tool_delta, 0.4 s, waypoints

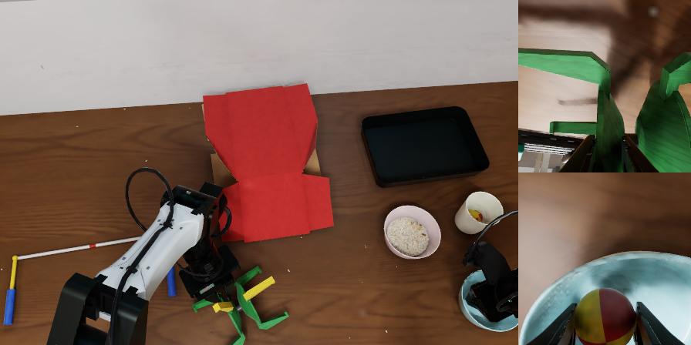R 429 860 170, -14 98 13, 92 8 38, 33. L -75 823 165, 27 87 -42, 85 -1 53, 15. Camera 896, -1 88 47, 100 1 0

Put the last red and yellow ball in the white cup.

R526517417490503503489 L485514479490506532485
